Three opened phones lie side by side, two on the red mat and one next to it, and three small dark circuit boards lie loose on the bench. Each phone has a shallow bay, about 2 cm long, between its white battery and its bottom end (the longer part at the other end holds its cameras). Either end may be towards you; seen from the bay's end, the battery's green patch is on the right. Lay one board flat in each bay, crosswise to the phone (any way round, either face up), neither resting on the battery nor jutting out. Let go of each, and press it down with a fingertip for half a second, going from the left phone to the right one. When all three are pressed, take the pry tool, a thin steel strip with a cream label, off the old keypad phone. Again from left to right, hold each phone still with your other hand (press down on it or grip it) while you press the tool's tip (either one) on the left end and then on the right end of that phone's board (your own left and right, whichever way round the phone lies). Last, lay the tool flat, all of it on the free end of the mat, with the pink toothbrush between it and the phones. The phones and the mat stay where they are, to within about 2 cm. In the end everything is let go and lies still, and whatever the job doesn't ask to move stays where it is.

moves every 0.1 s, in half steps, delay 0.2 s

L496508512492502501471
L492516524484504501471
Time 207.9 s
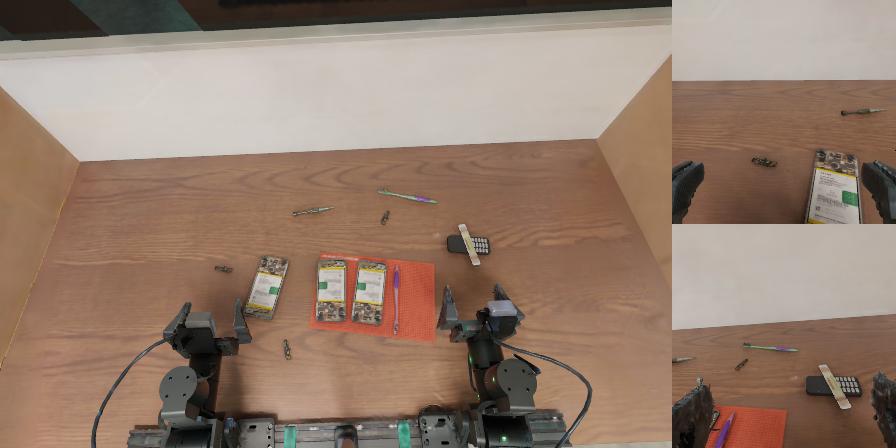C562 R565670304499504600600503501092 L436677300493515599600503507092

L484538553464510505486
L484546576449518506500
L482546595441526507500
L482534605443530509500
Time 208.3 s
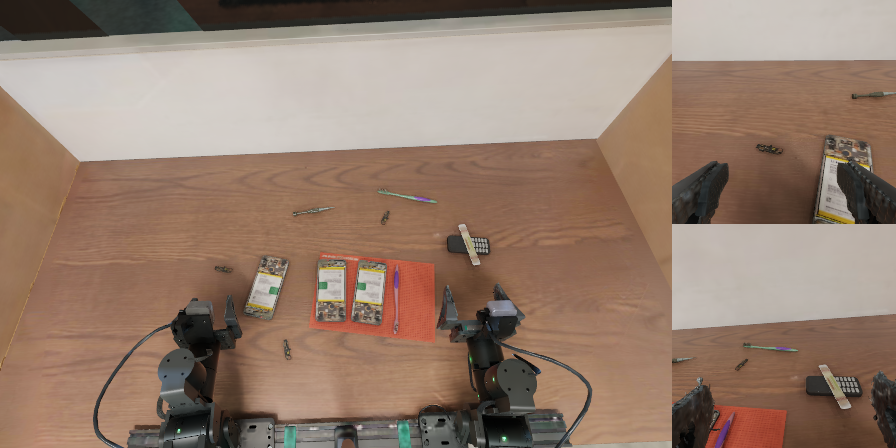C562 R565670304499504600600503501092 L431686307492536593600504507063

L479524612449530511500
L476526616449530511500
L473526613453528512500
L468528610457526510500
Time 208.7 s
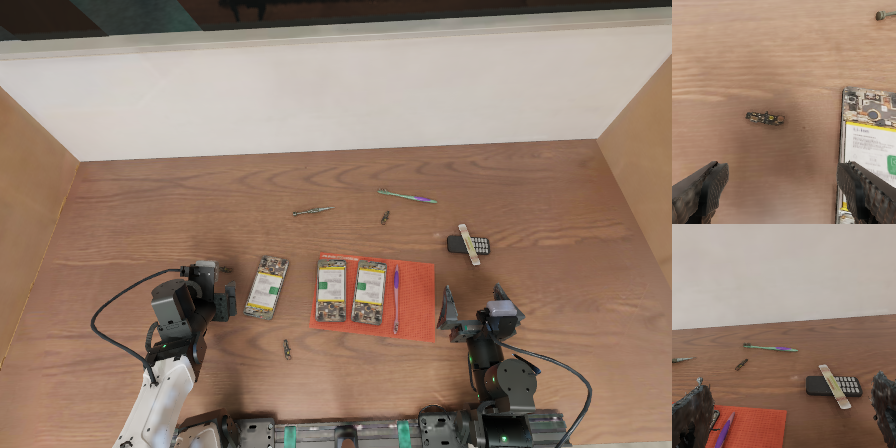C562 R565670304499504600600503501092 L428699321502573568600504492063

L474526586471518508500
L478524564485512506500
L485512536494508505500
L488504526
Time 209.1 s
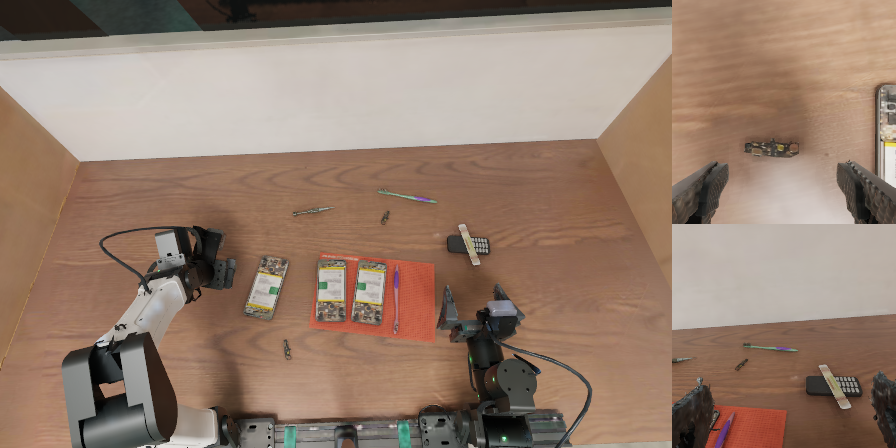C562 R565670304499504600600503501092 L425707334507588547598502481063

L488494521
L488490521
L488488521
L488486521
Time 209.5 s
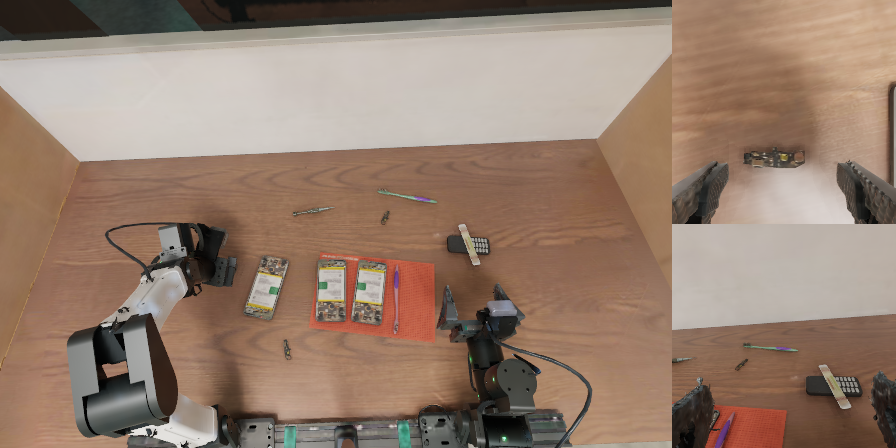C562 R565670304499504600600503501092 L425709334508589545598502479063

L488486521
L491490515
L494496508
L496498505
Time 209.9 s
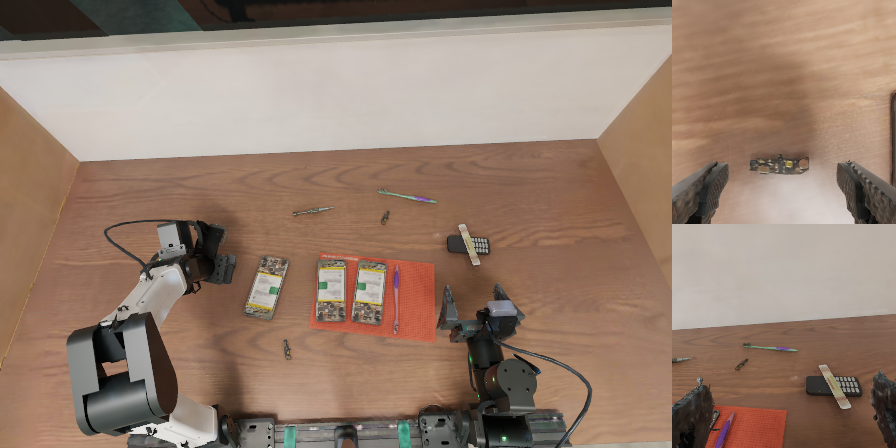C562 R565670304499504600600503501092 L424708336507588546598503478063

L499498504
L499498504
hold
hold
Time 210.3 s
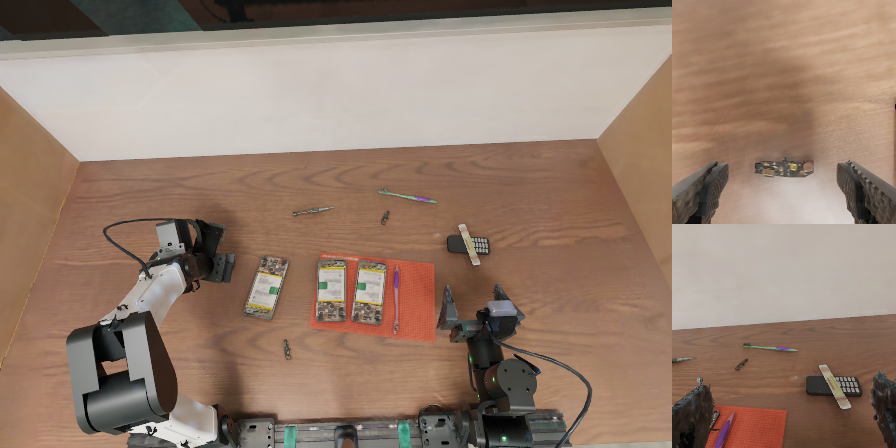C562 R565670304499504600600503501092 L424707337507588547598504479063

hold
L498508499497498498500
L496516499494498498500
L495528496491498498500
L496532495490498497500
L498528493490498497500
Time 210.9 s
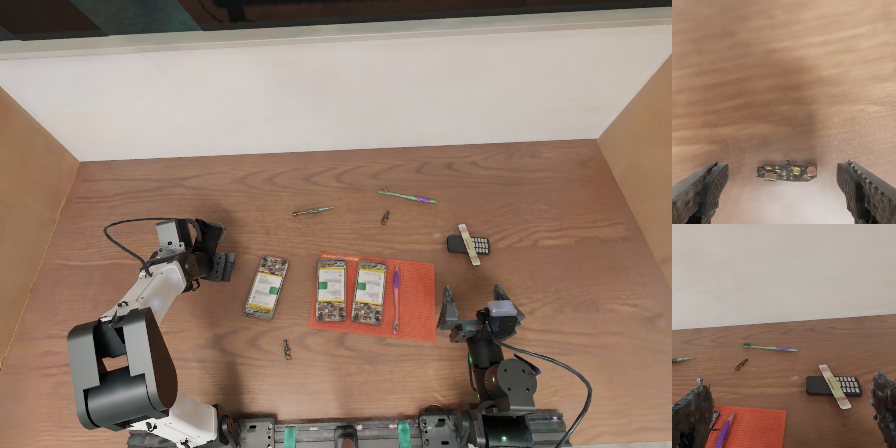C562 R565670304499504600600503501092 L423710337507589545598503479063

L499522494492498497500
L502518491494498498500
L502514491494498498500
L503516490494498498500
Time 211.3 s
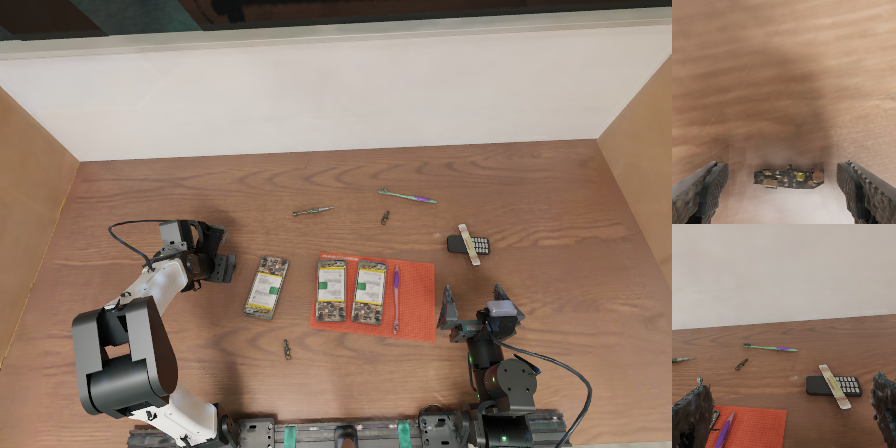C562 R565670304499504600600503501092 L423714337508591542598501479063

L503518490492500497500
L503516490494500498500
L502514491494500498500
L502510491
